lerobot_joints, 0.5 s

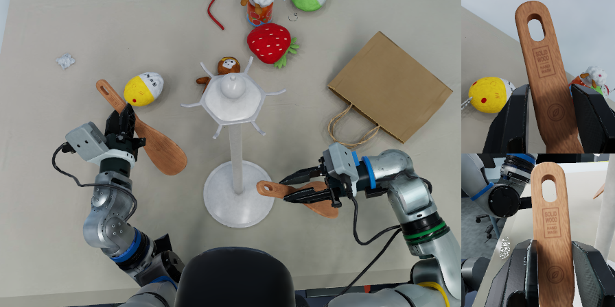R joints -34 -60 12 -8 56 23 80, 225 -91 178, -7 98 -18, 100 6 -7, 26. L joints -39 6 45 -35 -37 74 12, 392 188 190, 99 -6 -9, 0 -82 58, 28. Camera -5 12 869, 40 -2 -91, -8 -100 -2
{"right_j1.pos": -34.0, "right_j2.pos": -60.4, "right_j3.pos": 12.5, "right_j4.pos": -7.9, "right_j5.pos": 56.1, "right_j6.pos": 23.5, "right_j7.pos": 79.8, "right_grip.pos": 32, "left_j1.pos": -39.1, "left_j2.pos": 6.4, "left_j3.pos": 44.7, "left_j4.pos": -34.5, "left_j5.pos": -37.3, "left_j6.pos": 73.9, "left_j7.pos": 12.0, "left_grip.pos": 34}

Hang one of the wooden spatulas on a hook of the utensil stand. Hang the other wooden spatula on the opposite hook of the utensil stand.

{"right_j1.pos": -39.0, "right_j2.pos": -56.5, "right_j3.pos": 11.1, "right_j4.pos": 3.0, "right_j5.pos": 63.3, "right_j6.pos": 21.9, "right_j7.pos": 85.5, "right_grip.pos": 0, "left_j1.pos": -30.2, "left_j2.pos": 16.9, "left_j3.pos": 45.2, "left_j4.pos": -29.0, "left_j5.pos": -47.3, "left_j6.pos": 61.2, "left_j7.pos": -12.7, "left_grip.pos": 0}
